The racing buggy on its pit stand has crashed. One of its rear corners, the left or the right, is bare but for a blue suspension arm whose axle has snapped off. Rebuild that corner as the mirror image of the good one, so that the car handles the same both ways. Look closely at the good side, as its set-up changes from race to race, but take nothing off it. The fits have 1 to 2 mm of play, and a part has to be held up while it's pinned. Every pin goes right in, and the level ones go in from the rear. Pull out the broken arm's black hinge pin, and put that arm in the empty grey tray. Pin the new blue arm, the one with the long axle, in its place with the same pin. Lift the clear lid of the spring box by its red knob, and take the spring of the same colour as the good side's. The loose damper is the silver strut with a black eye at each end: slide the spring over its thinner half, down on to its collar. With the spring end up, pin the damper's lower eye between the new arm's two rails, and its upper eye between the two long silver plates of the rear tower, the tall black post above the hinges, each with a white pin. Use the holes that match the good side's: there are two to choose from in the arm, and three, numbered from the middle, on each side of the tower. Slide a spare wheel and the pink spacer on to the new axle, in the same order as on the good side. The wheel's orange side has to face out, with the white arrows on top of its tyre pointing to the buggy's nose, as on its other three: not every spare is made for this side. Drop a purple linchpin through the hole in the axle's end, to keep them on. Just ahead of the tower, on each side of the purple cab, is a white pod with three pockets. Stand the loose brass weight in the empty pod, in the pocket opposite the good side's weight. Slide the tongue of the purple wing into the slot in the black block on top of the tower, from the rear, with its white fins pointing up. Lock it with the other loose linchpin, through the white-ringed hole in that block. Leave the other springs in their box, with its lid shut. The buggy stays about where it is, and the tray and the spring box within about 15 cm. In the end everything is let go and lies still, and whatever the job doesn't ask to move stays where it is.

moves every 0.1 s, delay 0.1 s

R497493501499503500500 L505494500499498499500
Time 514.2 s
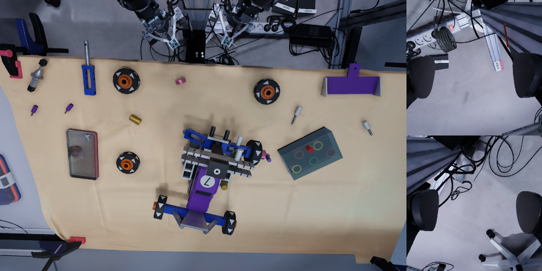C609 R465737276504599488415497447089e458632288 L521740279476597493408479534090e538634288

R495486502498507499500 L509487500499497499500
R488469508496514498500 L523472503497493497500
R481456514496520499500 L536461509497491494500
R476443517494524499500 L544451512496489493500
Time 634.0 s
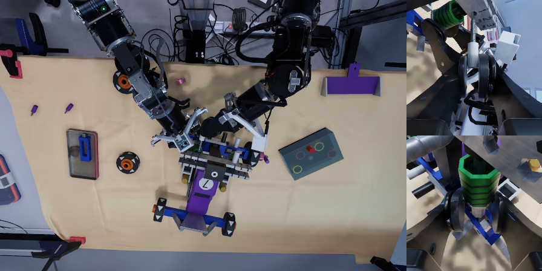C609 R496644191542539418414489450029e444630277 L498625208426526439460409509011e550634285

hold
hold
R499495499
R497491499500501501490
R497493499
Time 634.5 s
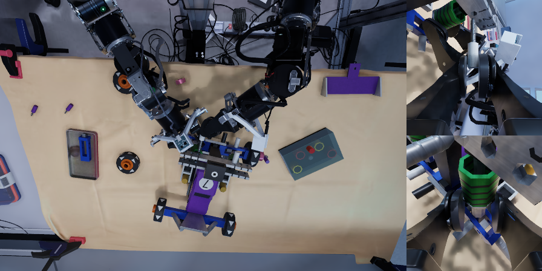C609 R496644191542539418414488450029e444630277 L498625208426526439460409509011e550634285

R498497498
R498500499
R498501499
R498501499
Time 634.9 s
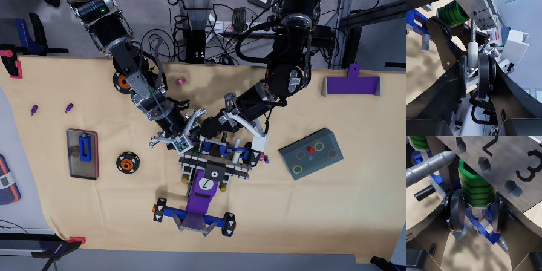C609 R496642191542539418414488450029e444630276 L498625208426526439460409509011e550634285

R498501499
hold
hold
hold
hold
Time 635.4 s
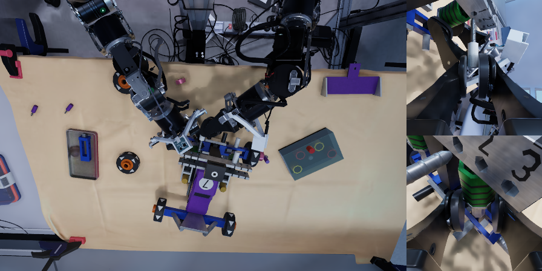C609 R496642191541539418414488451029e444630276 L498625208426526439460409509011e550634285

hold
hold
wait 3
L502499500500501500490
L503499499499502499490
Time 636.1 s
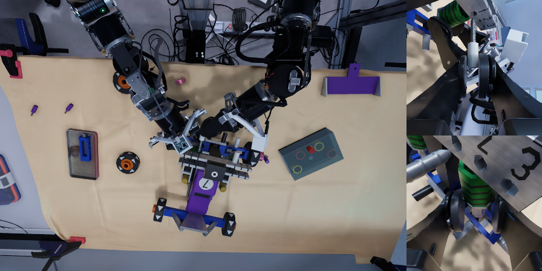C609 R496642191541539418414488451029e444630276 L498625208426526439460409509011e550634285

L501499497
L499500496500501500490e492501495
L498500495e489502494
L498499493
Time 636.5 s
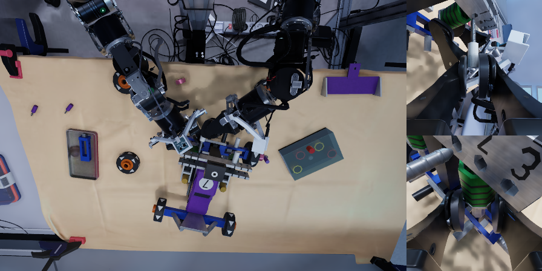C609 R496642191541539418414488451029e444630276 L498625207425527440460409509011e549634284

L498498493
L498499492
L498500493
L499500494
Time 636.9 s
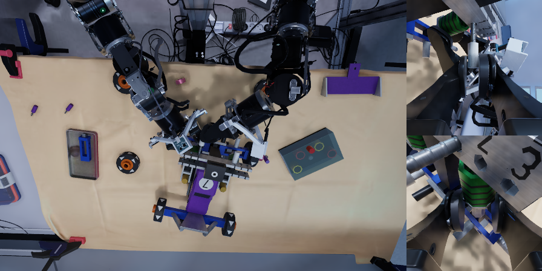C609 R496642191541539418414488451029e444630276 L498624204424526440460409510011e547634281

L499500497
hold
hold
hold
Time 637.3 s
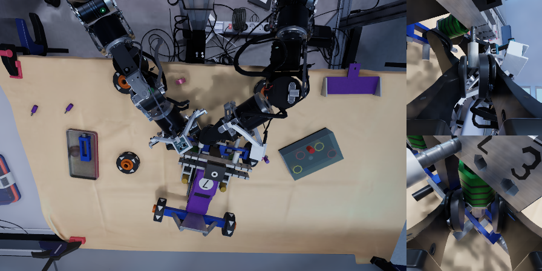C609 R496642191541539418414488451029e444630276 L497625204424526440460409510011e547634280

L499500496
L499499493
L498499490499500500490
L498499489
L498499490
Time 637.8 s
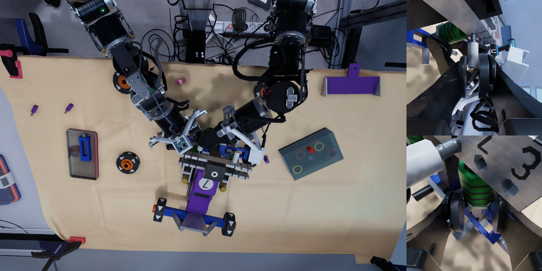C609 R496642191541539418414488451029e444630276 L497625201424526441460409510011e547634278

L499499491499500500490
L499499494
L500499497
hold
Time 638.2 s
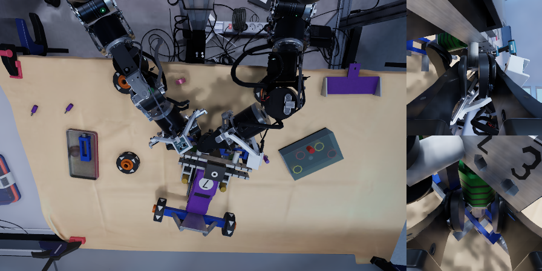C609 R496642191541539418414488451029e444630276 L496625199424526441460409511011e546634275

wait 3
R500499500500500500514 L500499499499500500514
R500500500500500500513 L500499499499500500510
R500499500500500500511 L500500499500500500507
hold
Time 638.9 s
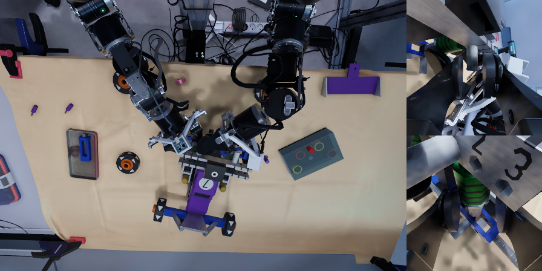C609 R495642191541539417413488451040e444630276 L496624198424526440460409511020e546634275

L500501502
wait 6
R497499507 L506498501
R495496513 L511496502
R487496522502502500500 L515497513499499499500
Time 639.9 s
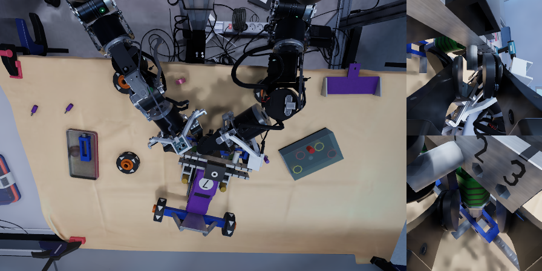C609 R495640192541538417414487451041e443630277 L497624198424525440461409511020e547634276

R479498527504504501500 L514499524498500498500
R468506530508510501500 L517508525491501492500
R461515532511516500500 L522515518484500486500e512496536
R454522537515520500500 L530521515478499480500e516492541
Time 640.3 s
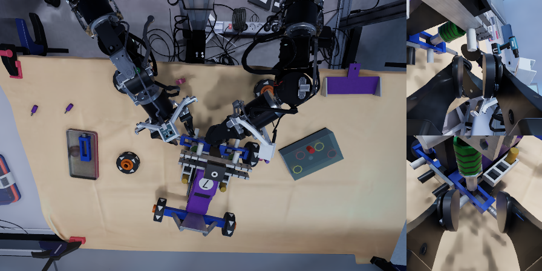C609 R487639201533544416409490459041e439628287 L503623205425523438455413522020e551633284

R450524541517522500500 L533523515475499478500
R447524543517523500505 L535526516474499476509
R448524544517523500505 L536528516474499475509
R449523543517522500500 L534528517475500476506
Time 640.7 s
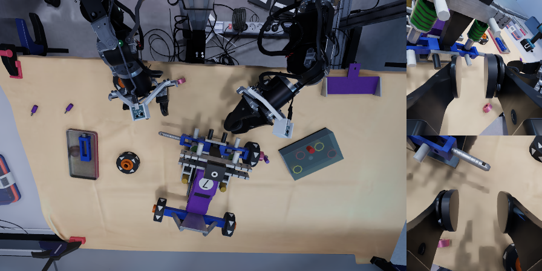C609 R468647216509561421401497487045e437624303 L516628208432516429433447552026e557630298

R451522542516521500500 L533526516475500478500
R457519536514518500500 L528522513479499482500
R465516531512516500500 L523518511484498486500e511490514
R475510521508511501500e506494515 L515511507489499491500e521489509
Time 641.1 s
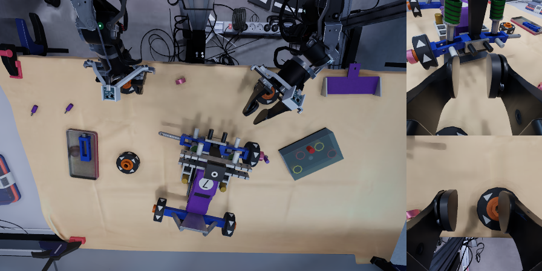C609 R451654230490575435401498514046e436619314 L528635211436507423423491563029e558626308

R484508515505506501500e508497511 L509511507494502493500
R493505508503503500500 L505506504498501496500
R497503505 L502504502e507496501
R499502502 Le506497501
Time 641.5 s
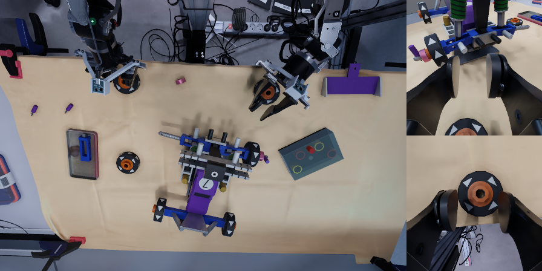C609 R445656235484579440402496521046e438617318 L532638213437505423423502563029e562624309

R499501501
R499501502
R499501501
hold
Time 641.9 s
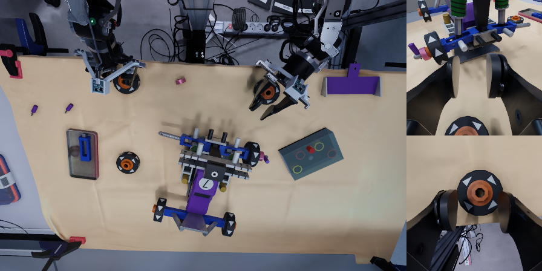C609 R445656235484579441402496521046e438617318 L532638213437506423423502563029e563623309

R500507498499500499491
R500514496499500499491
R499518495500500500494
R499518495
R501515494
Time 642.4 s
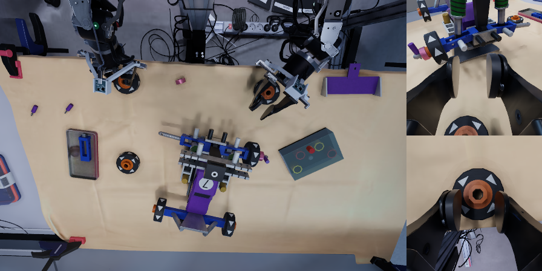C609 R444662234484579441403497522037e439618317 L532638213437506423423502564029e564623309

R502513495
R503507496500499499463
R502502498500499500463
R502502500500499500477
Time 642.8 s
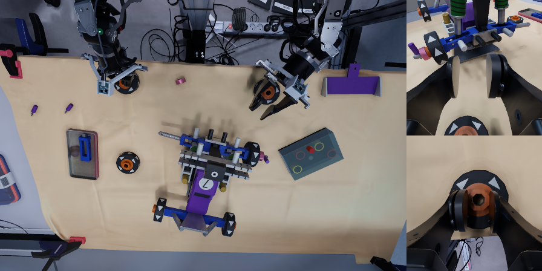C609 R444665233484578440402497522023e440619316 L532638213437506423423502564029e564623309

R502502500501499500477
R502502500501499500477
R502502500
R502502501
R502501501
R501501501
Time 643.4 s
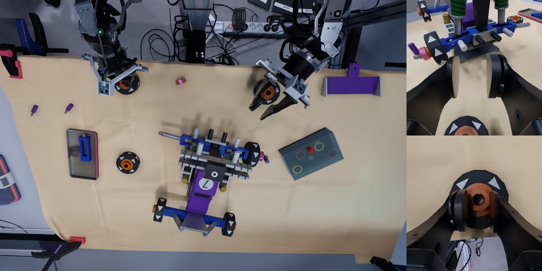C609 R444665232484578440402496521024e440619316 L532638213437506423423502564029e564623309

R501501501
R501501501
R501501501
R501501501
hold
hold
R501501501
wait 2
R501493500500500499490
R501484500501501498490
R503480493500504490490
R502479483498508483490
R501480473498512474490
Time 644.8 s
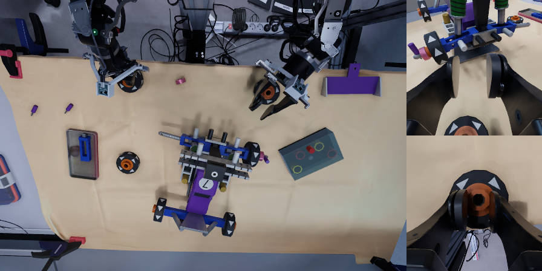C609 R448663233493583445403507524024e439620314 L532638213437506423423502564029e564623309

R504481468499514467490
R503485465500515463490
R504488465501514461490
R503491466503514461490
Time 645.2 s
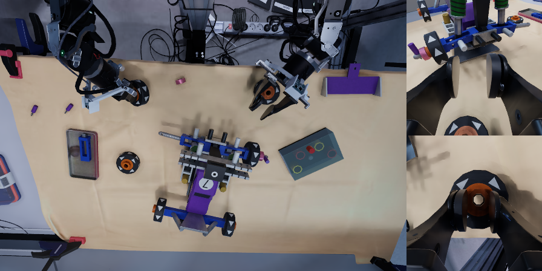C609 R452657223525581447423550540024e440625304 L532638213437506423423502564029e564623309

R504493467504514461490
R504495466504514461490
R504496466505514461490
R503496468505514463490
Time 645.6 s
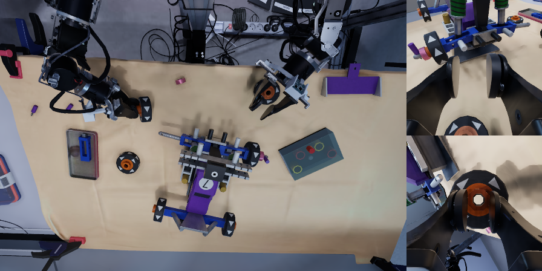C609 R456655212557562446468578555024e444629291 L532638213437506423423502564029e564623309

R503496470505514466490e522506465
R502497476504512474490e523505470
R503496479502511480490
R506495485501507488490
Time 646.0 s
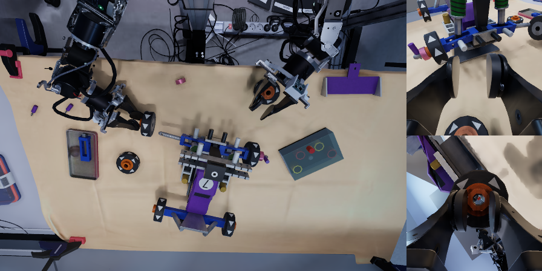C609 R457654203570538440511577562024e450631280 L532638213437506423423502564029e564623309

R509496490500504494490
R504496493499502498490
R499497496
R496497497
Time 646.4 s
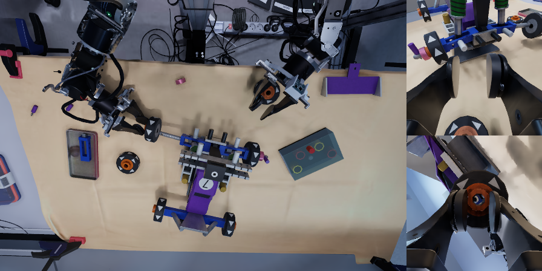C609 R460653200571533438520576562024e453632277 L532638213437506423423502564029e564623309

R497498497e504500497
R496498498e504500497
R496498497
R498499499
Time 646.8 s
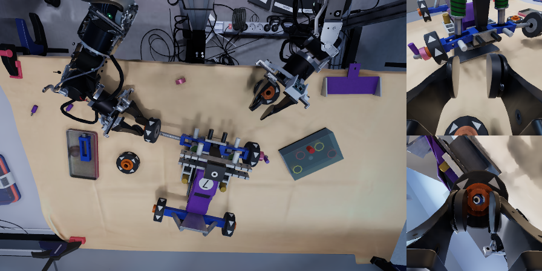C609 R459653199571532437520576562024e454632276 L532638213437506423423502564029e564623309

R498499499
hold
hold
hold
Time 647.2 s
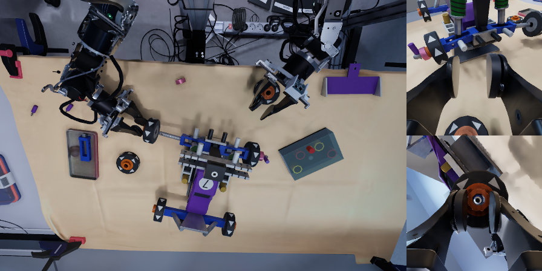C609 R459653199570532437521576562024e454632276 L532638213437506423423502564029e564623309

hold
hold
R500499500499500499490
R499498501498499498490
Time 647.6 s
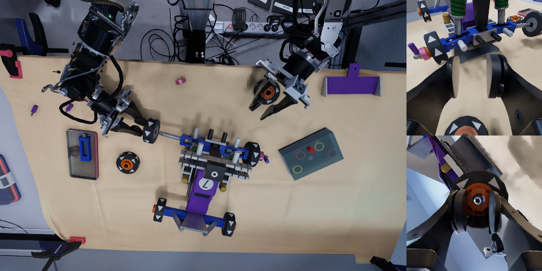C609 R459653199570533437521576562024e454632276 L532638213437506423423502564029e564623309

R503498500
R506499499
R508499498
R509500498501500500490
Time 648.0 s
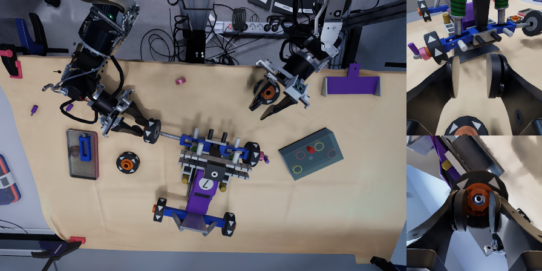C609 R460652199571530437522577561024e455632275 L532638213437506423423502564029e564623309

R508499499
R507498500
R505499500
R503501501
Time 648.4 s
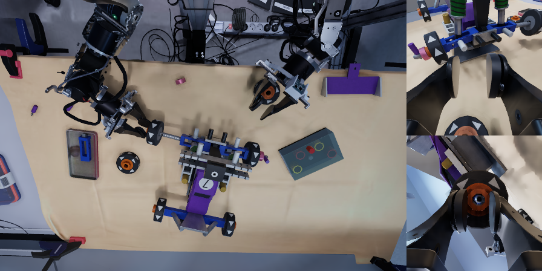C609 R462651198571530436522576561024e457632275 L532638213437506423423502564029e564623309

R502502501
R501502501
R501502501
R501502501
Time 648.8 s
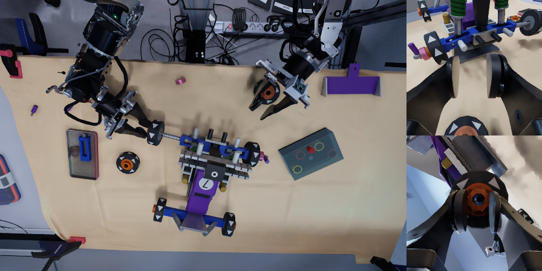C609 R462651198571530436522576561024e457632275 L532638213437506423423502564029e564623309

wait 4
R502499500
R504499499
R507499499
R509499498
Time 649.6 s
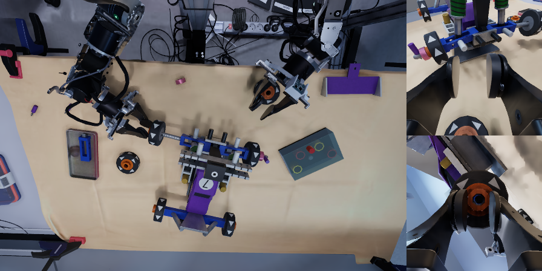C609 R463651198571531437522576561024e458632275 L532638213437506423423502564029e564623309

R512498497
R515498496
R520497495
R524497495
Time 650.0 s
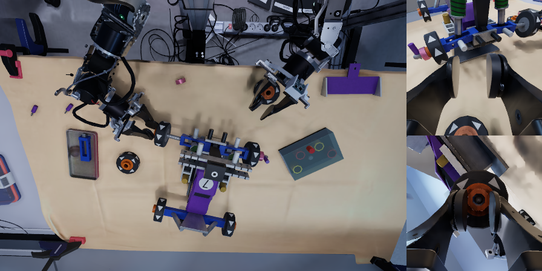C609 R468651197571531437521576561024e461632275 L532638213437506423423502564029e564623309

R522496495
R518496496
R512497496
R511497497
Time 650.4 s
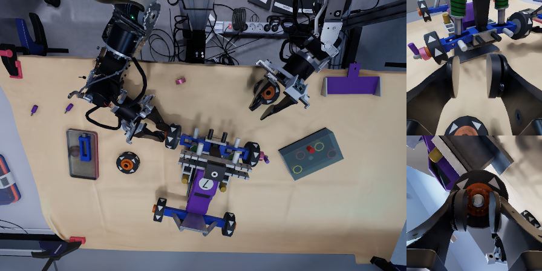C609 R475650195571531437522576561024e466632275 L532638213437506423423502564029e564623309

R506498498
R503498499
R501498499
R501499499
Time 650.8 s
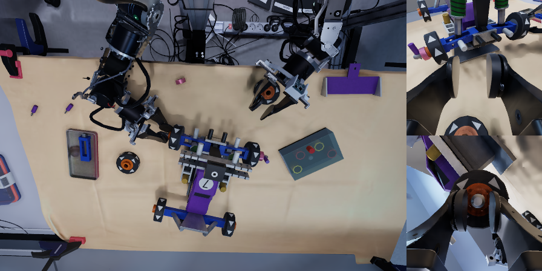C609 R477650195571531437522576561024e467632275 L532638213437506423423502564029e564623309

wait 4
R500499499500499501515
R501499500500499501515
R501499500500500500513
hold
hold
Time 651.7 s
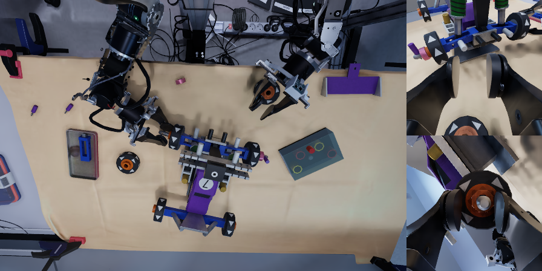C609 R477649194571531437521577561037e467632275 L532638213437506423423502564029e564623309

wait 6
R494499505
R489498510500499501500
R483496519498497506500
R478495524496497511500
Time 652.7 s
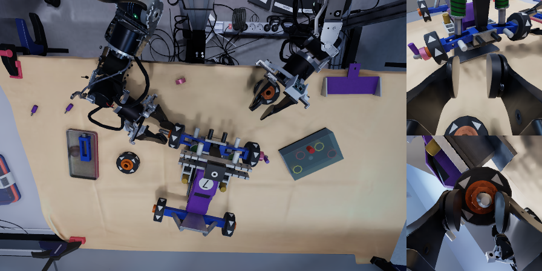C609 R477648197572531438520577561037e466632277 L532638213437506423423502564029e564623309

R484500527492493520500
R493505527489488528500e476499531
R500507528488484532500e471497533
R501509529488483535500
